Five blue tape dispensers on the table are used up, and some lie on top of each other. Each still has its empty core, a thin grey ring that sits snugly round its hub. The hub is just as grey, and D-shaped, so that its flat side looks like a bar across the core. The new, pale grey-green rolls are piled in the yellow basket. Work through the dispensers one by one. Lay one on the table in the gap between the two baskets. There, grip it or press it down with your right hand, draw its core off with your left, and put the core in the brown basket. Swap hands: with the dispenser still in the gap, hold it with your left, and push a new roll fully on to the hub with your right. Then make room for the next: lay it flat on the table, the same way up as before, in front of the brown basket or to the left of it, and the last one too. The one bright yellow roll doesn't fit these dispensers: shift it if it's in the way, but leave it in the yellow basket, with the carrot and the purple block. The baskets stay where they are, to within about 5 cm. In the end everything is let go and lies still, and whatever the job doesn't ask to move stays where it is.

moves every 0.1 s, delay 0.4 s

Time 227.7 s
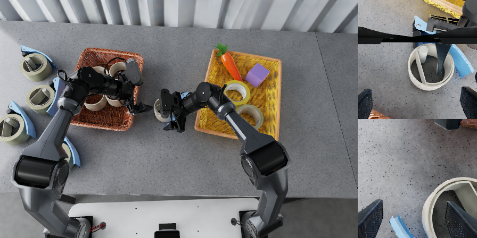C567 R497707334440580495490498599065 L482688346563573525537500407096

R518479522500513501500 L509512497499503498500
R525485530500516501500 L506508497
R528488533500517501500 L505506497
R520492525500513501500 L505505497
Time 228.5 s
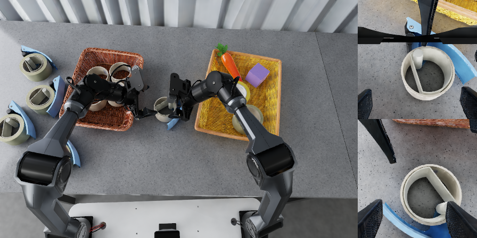C567 R505696343440580505509500600065 L486694346567570525533501406096

R512502521502509500500 L501500498
R510503518502507500500
R509503517502506500500
R508502516502506500500
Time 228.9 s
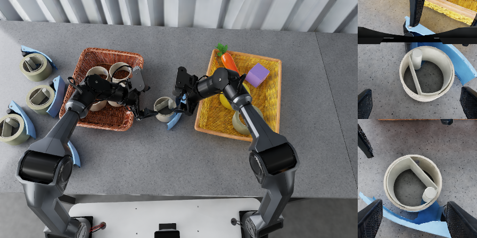C567 R508695348440579510518500598065 L487695346568570523533500405096

R508502516502506500500
R508502516502506500500
R508501515502506500500
R506500513502505500500
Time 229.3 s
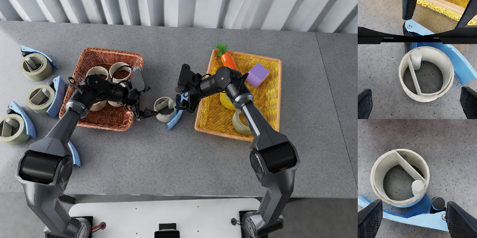C567 R510696350441580513522501597065 L487695346568570523533500405096

R505499511502504501500
R504499510503503501500
R503499510503502500500
R503499509502502500500
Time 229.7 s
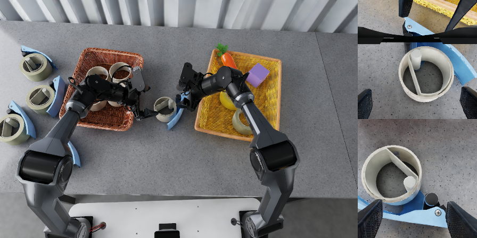C567 R512697352442580515526501597065 L487695346568570523532500405096

R502499508
R502499507
R502499505
R501499503
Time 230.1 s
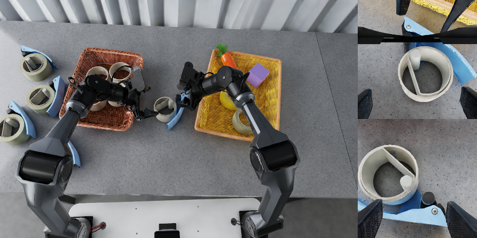C567 R512697353442580516527501596065 L487695346568570523532500405096

hold
hold
hold
hold
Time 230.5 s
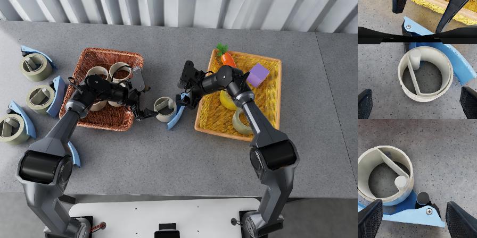C567 R512697355442579517528500596065 L487695346568570523532500405096

R500500500500500500460 L508502500500504500500
R500500500500500500460 L517504499500508500500
R500504500500500500460 L526506499501513500500
R500507500500500500469 L530506498501515500500
R500507500500500500482 L522503498501511500500
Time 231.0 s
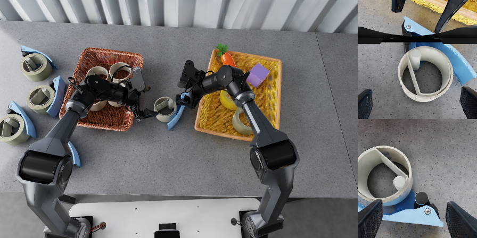C567 R512697355442579518528499596058 L487695345568570523532500405096

R500512498 L517506499501509500500
R499515497 L513508500501508500500
R499514497 L511508500502507500500
R498512497 L507508499501504500500
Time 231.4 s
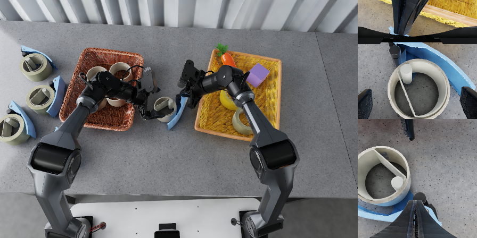C567 R512698356442579519529498596000 L496698345571570512518499402096

R498509497 L504506500
R498508497 L502505501
R498508497 L502506501
R498508496 L502507501
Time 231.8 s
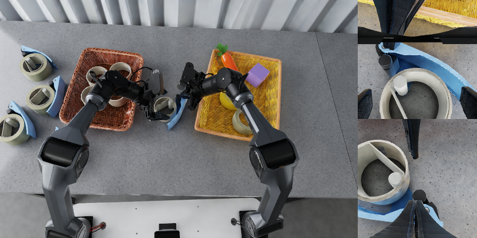C567 R513701356443580519529498596000 L499702345571570507512498401096

R499509496 L501507501
R499509496 L501507501
R499508496 L501504501
R499508495 L501502501
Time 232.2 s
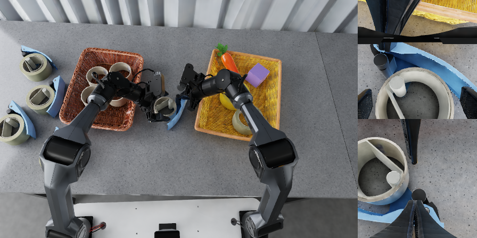C567 R513702356442579519529498596000 L500704345571570506510499401096

R499508495
R500508495
R500508495
R500508495
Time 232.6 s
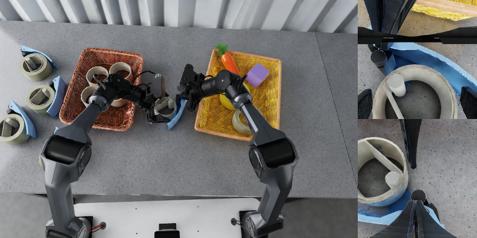C567 R512703356442579520529497596000 L500707345571570506510499400096

R500507495
R500507495
R500507495 L500498500
R500507495 L500498500
R500506495 L500498500
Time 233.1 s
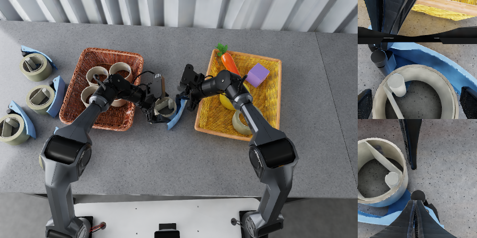C567 R512703356441578520529497596000 L500707345571570507510499401096

R500506496 L500498500
R501506496
R501505497
R501505497
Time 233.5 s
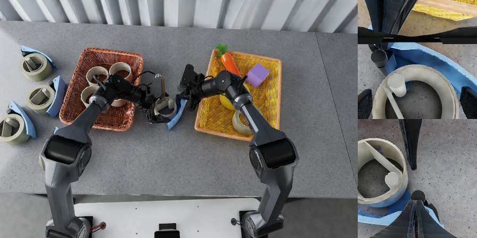C567 R512703356441578521530497595000 L500707345571570507511499401096

R501505497
R501505497
R501505497
R500505497
R500505497
R501505497
R501505498
R501505498
R501506498 L500500500501501500477
R501507497 L500500500500501500477
R501506497 L500500500500501500490
R501506498 L500500500500500500492
R501506498 L500490500500500500492
R501506498 L500481500500500500492
R501506498 L500471500500499500490
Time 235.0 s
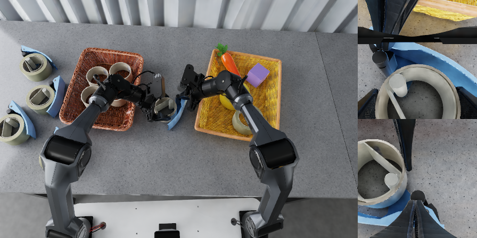C567 R512703356441578521530497595000 L500707345571570507510500401082

R501506498 L500465500500497500490
R500506497 L500464500500496500490
R500506498 L500465500500495500490
R500503499500500500500 L497474501500492500490
R500499501501500501500 L494482501499488500490
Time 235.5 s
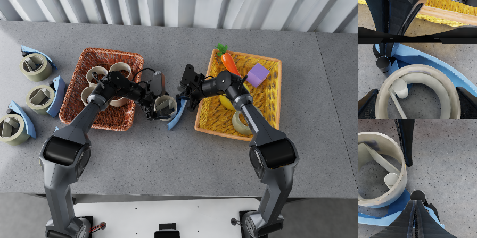C567 R512703356441578521530497595000 L500702345571570507511500401082

R497486504503501503500 L488489502499484501490
R494473507504502505500 L482494504499480501490
R499467505504505505500 L477497506500478501490
R505461503504507505500 L473497508500477501490
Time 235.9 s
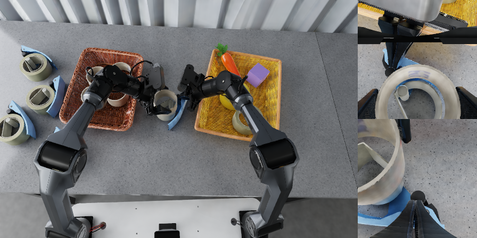C567 R512703356441578521530497595000 L500690344571569512517499401082

R516457500505509505500 L469498509500477501490
R527453498507510505500 L466499510501477501490
R535456497507511505500 L465501510501477501490
R537459496507511504500 L464501510501476502490
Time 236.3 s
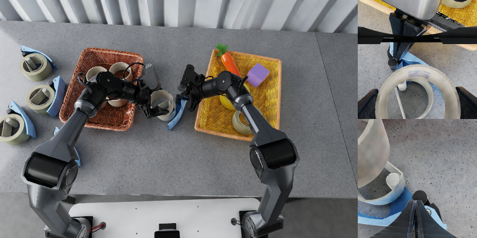C567 R512702355440578520532501595000 L495688342567570523535498406082

R537464496507511504500 L464502510501476502490
R537467496507511504500 L463502510501476502490
R538470497507510504500 L462503511501477501490
R538472498508510504500 L462504511501476502490
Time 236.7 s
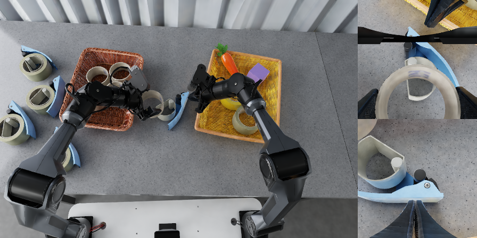C567 R523696352442577525541501591000 L486686341560571537554497416082

R538475498508510504500 L461504512502476502490
R538477498507510503500 L460504512502476502490
R539478499507510503500 L459504512503476502490
R539479499507510503500 L459504513503476502490
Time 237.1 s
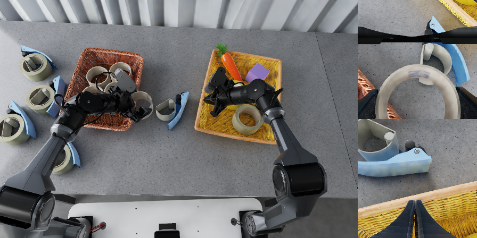C567 R535694348444577530549501587000 L478685339552571547569496428082

R539481498507510503500 L458505513504476503490
R539482498507509503500 L457505514504477503490
R539483498507509502500 L457505514505477503490
R539484498506509502500 L458505515506477503490
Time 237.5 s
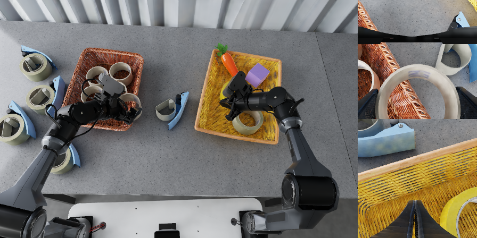C567 R549693345446576537558501582000 L468685337541572556584495446082

R539485498506509502500 L464507516507480503490
R539486497506509502500 L469508517508483503490
R538486498506509502500 L478512518508489504490
R534486499506508502500 L485513519508494504490
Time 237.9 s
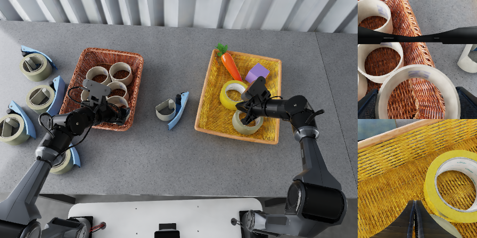C567 R565693342450575544567500575000 L456687335525574563595494470082

R526486501505506501500 L489513519507498504490
R521486502505505501500 L491518517505500505490
R518485502505504501500 L491521515504500506490
R516486503505504501500 L492520514503500506490
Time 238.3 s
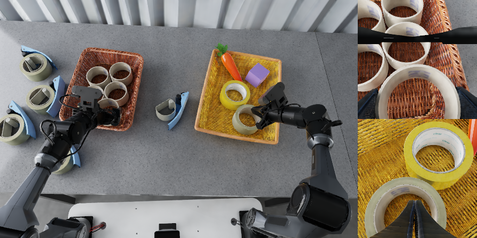C567 R578694339454574549573501568000 L451690336516572568599493484082

R513485504505503501500 L492516514504500505490
R510485505505503501500 L493512515505500505490
R509485505505503502500 L493511515505500505490
R507485506505502502500 L493509514505501505490
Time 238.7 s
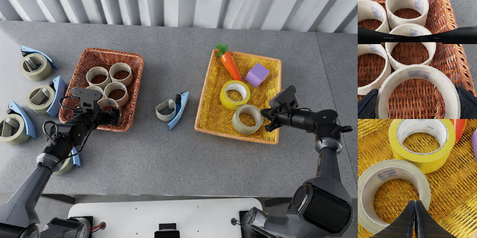C567 R584694338456574551576500565000 L450694336515572568599494485082

R507485506505502501500 L493510515505501505490
R508486505505502501500 L493511515505501505490
R507486506505502501500 L493510515504500505490
R505486506505502501500 L492507514505500505490
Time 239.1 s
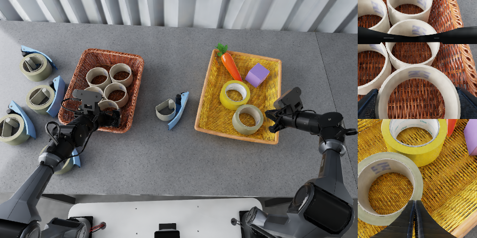C567 R588694337457574552578501563000 L450696336515572568599493485082

R502486507505501502500 L492505514505500505490
R501486507505501502500 L492505514505500505490
R501485508505501501500 L493504514505500505490
R501486508504501501500 L493504514505500505490
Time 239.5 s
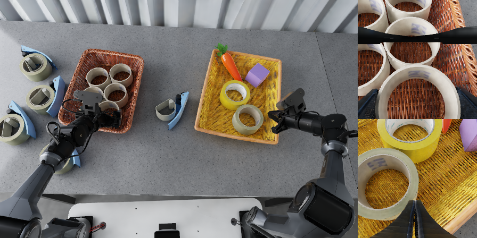C567 R589694337458574553578500562000 L450698337516572568599494484082

R501487507504501501500 L493501512505500505490
R501489505503501500500 L495498510505500504490
R501493503 L497497507503499502490
R501496502 L499497504
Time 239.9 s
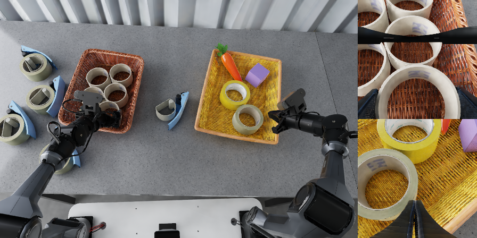C567 R589694337458573554579500562000 L449699337515572568599494484082

R500498501 L500497502
L501497502
L501497501
L501497501
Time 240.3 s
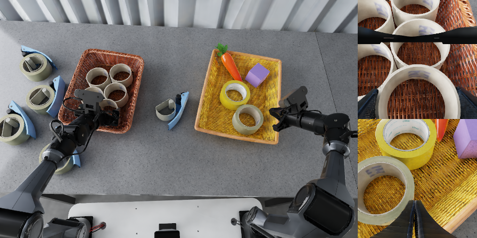C567 R590691338458571556579499561000 L447700340512571570599499484082

L500497501
L501497501
L501498501
hold
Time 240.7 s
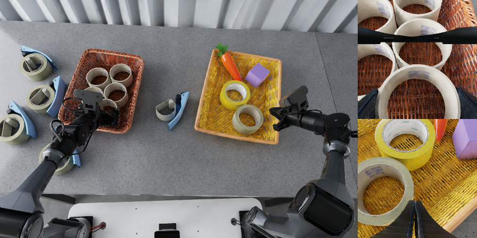C567 R590691338458571556579499561000 L447700340511571570599499485082

hold
hold
R497502503500498500534 L500500500500501500514
R494503506500497500534 L500500500500501500513
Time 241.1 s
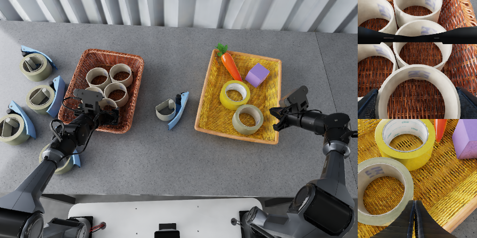C567 R590691338458571556579499561000 L447699340511570570599499485082

R489506511500495500523 L500491500500501500508
R485509514500493500505 L500482499
R483511516500492500500 L500477498
R484511517500492500500 L501477496499501500500
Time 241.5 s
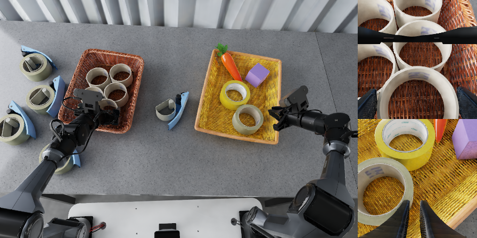C567 R589690339458571556579498561029 L447699340512570570599499484094

R486513516500493500500 L511486490499506500500
R488515514500494500500 L522494484499510499500
R491517510500496500500 L533501480499515499500
R494518507 L538505477499516499500
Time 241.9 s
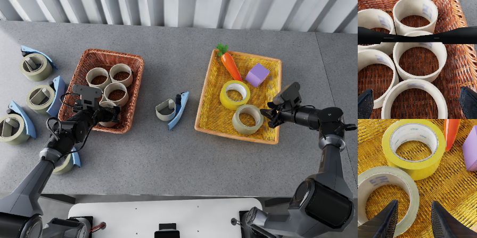C567 R584692342453571553574499567034 L448693341512569571599499484094

R497520504 L539510475499517499500
R498523501 L539511475498517499500
R498523499 L539510476499517499500
R497520499 L539509476499517499500
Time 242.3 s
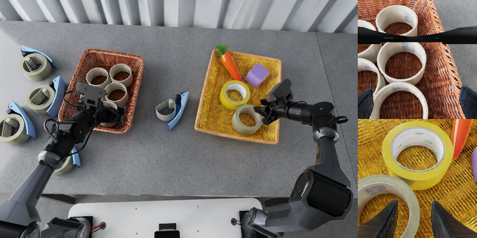C567 R581696346450571550570498571034 L456689338522568570596499471094

R497514499 L538509475499517499500
R497510498 L538509475499517499500
R497508497 L537511476498517498500
R497507497 L534512477497515498500
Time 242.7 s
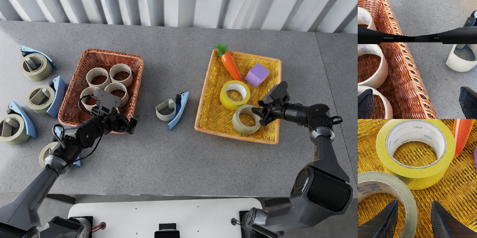C567 R581701347451571551570498571034 L469691331536567565588499453094

R497507497 L528513480496512499500
R497507497 L524514480495511499500
R497506497 L520513482495510499500
R498504498 L518512483495509499500
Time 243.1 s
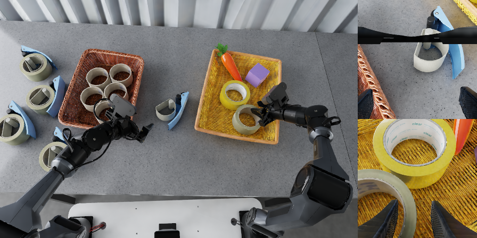C567 R581702347451570551571498571034 L481691327547564560579500438094

R499502499 L517512483495508499500
L515511483494507498500
L514510483494507498500
L511510485494506498500
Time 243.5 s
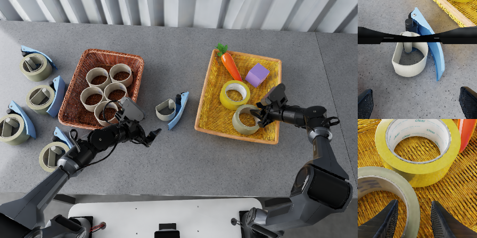C567 R580704347450571550570499571034 L486693325552564557573502432094

L512510484494506499500
L513511483494507499500
L512510484494506498500
L509509486494505498500
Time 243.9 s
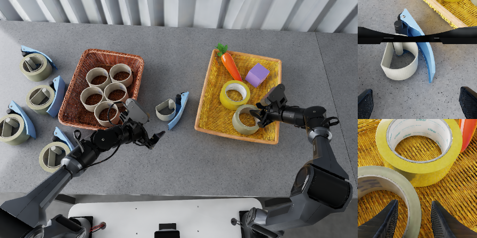C567 R580704346450571550570499572034 L489693324554564555570501429094

L507508486494505498500
L506508486494504498500
L506508486493504498500
L506508486493504498500
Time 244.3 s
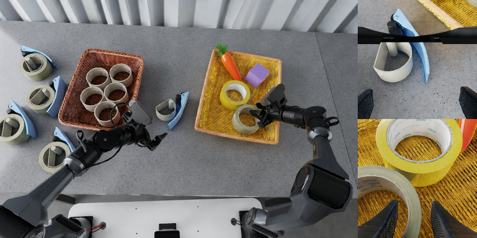C567 R580704346450571550570499572034 L491694323555564554568502427094

L505508488494503499500
L503505492496502499500
L501503496
L501501498
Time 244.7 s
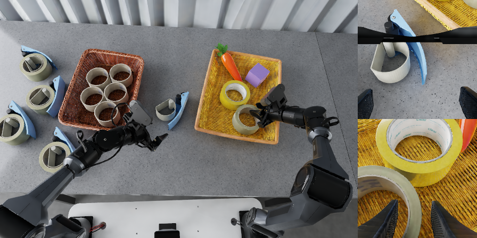C567 R580704346450571550570499572034 L492694321557564551567499426094

hold
hold
hold
R500500500500500500474 L499500501501500501460
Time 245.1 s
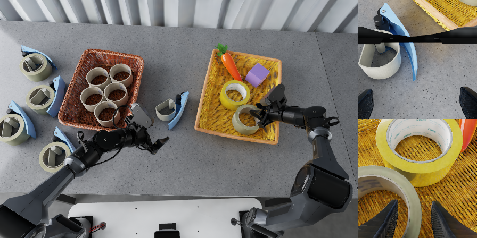C567 R580704346450571550570499572034 L493696319559565548566496425094

R500500500500500500474 L500500501501500501460
R500500500500500500487 L500500500500500500460
R500500500500500500493 L500500501500500500461
R500500500500500500493 L500500501501500500474
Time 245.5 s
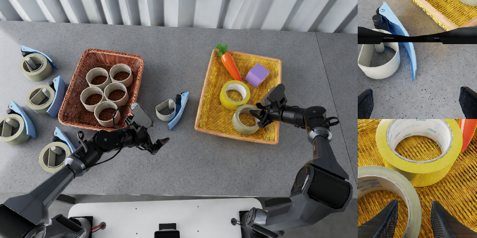C567 R580704346450571550570499572021 L493696319559565548566496425079

R500500500500500500493 L500499500500500500491
hold
hold
hold
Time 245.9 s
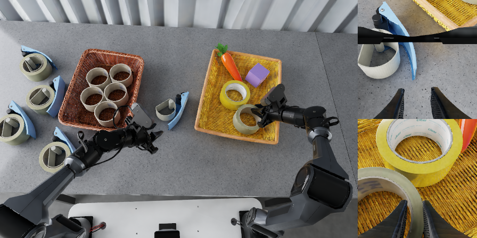C567 R580704346450571550570499572015 L493696319559566548566496425025

L502500502
L505502505
R499489502 L508503507501499500500
R499478504501500501490 L511502509
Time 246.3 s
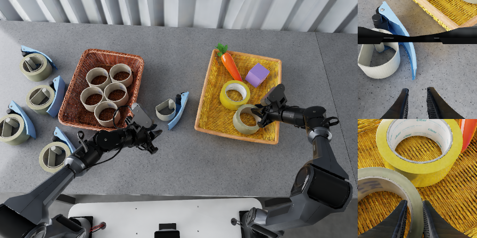C567 R580704346450571550570499572015 L493696319559566548566496425021

R493466504500498500490 L512500510
R487457502500496499490 L512500511502498499500
R478455500500495498490 L512500511
R472457499500495498490 L512500511
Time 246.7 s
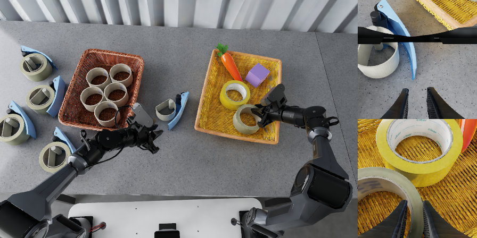C567 R580703347450571549570499572015 L494698320558567547566495425021

R467462500501495499490 L511499511
R465465501501495500490 L511499511
R464469503502496500490 L511500510503499500500
R463471506503496500490 L510501509
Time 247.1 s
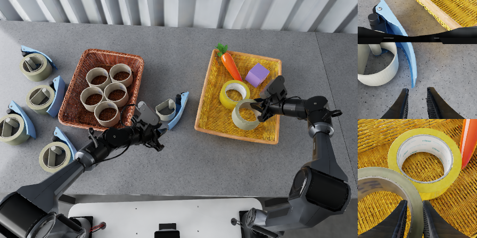C567 R574693347448573545566500575015 L498700323557567547567495426021

R462474508504496500490 L509501508
R462475510504496500490 L508501508
R462478512504497500490 L508501507
R463481514503497501490 L507501506
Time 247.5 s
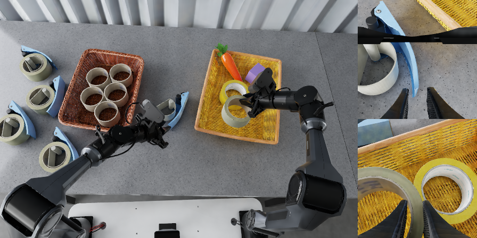C567 R561686347445573540560502580015 L501703326557567548568495427021

R463484517503498501490 L507502505
R463485519504498501490 L507502504
R463485520505498500490 L507501504
R463485522506498500490 L507501503
